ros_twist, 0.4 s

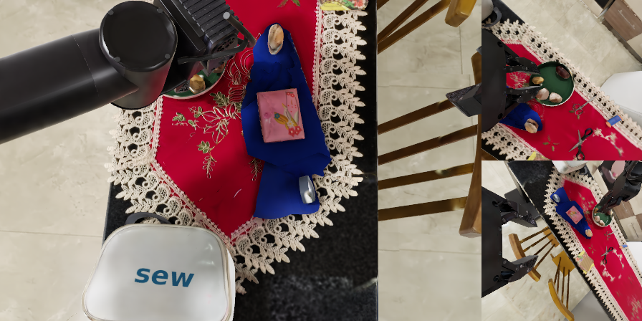R 492 -259 152, 20 27 -94, 82 -58 0, 75. L 540 112 51, 15 12 -98, 63 -78 0, 34. Camera 158 17 846, 30 3 -95, 3 -100 -2

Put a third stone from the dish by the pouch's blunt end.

right_twist: {linear: {x: 0.000, y: 0.000, z: 0.000}, angular: {x: 0.00, y: 0.00, z: 0.00}}
right_gripper: {position: 0.075}
left_twist: {linear: {x: 0.003, y: 0.006, z: -0.026}, angular: {x: 0.00, y: 0.00, z: 0.00}}
left_gripper: {position: 0.034}
